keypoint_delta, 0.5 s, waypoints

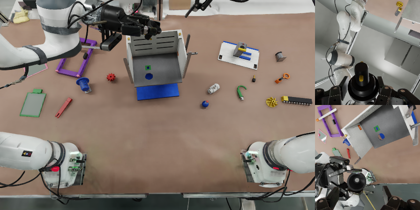R 55 358 450, -57 78 -25, 80 45 -40, 76. L -8 411 423, 97 4 -23, 19 44 88, 52. Camera 935, -1 94 35, 100 1 0

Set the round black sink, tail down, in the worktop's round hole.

R481495500492491499496497493 L499496504493481464508517535
